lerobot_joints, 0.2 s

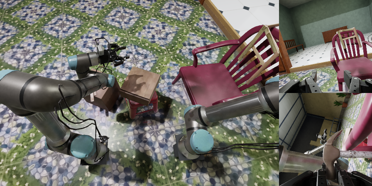R joints -3 -52 80 -22 -80 76, 161 -658 507, 23 97 8, 25 2 -97, 23. L joints 74 -77 123 -214 -142 -156, 504 79 615, 34 -93 -14, -92 -31 -24, 62. Camera -114 32 1247, 47 -3 -88, -4 -100 1
{"right_j1.pos": -3.5, "right_j2.pos": -52.3, "right_j3.pos": 79.6, "right_j4.pos": -22.4, "right_j5.pos": -79.8, "right_j6.pos": 75.8, "right_grip.pos": 26, "left_j1.pos": 73.7, "left_j2.pos": -76.7, "left_j3.pos": 123.4, "left_j4.pos": -214.1, "left_j5.pos": -142.3, "left_j6.pos": -155.5, "left_grip.pos": 70}

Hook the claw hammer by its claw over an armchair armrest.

{"right_j1.pos": -3.1, "right_j2.pos": -52.1, "right_j3.pos": 79.7, "right_j4.pos": -22.7, "right_j5.pos": -79.4, "right_j6.pos": 75.7, "right_grip.pos": 0, "left_j1.pos": 73.7, "left_j2.pos": -76.7, "left_j3.pos": 123.4, "left_j4.pos": -214.1, "left_j5.pos": -142.3, "left_j6.pos": -155.5, "left_grip.pos": 70}
